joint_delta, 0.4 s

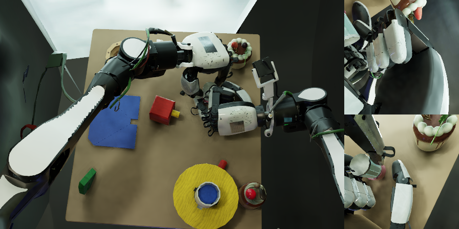R joints -45 -92 126 -75 91 -87, 515 -93 13, 39 35 -85, 52 -85 -11, 58, tips 42 115 68, 46 32 75, 22 75 5, 35 74 -9, 46 75 -28. L joints 20 -109 126 91 -40 -33, 518 -84 35, -64 -44 -63, 54 -84 4, 31, tips 39 -102 72, 39 -45 74, 22 -73 14, 36 -74 -2, 50 -73 -16. Camera 174 10 870, 31 -1 -95, 5 -100 3

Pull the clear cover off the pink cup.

R500496502494500500442t501490499i500509498 L499500501499499501469t500500500
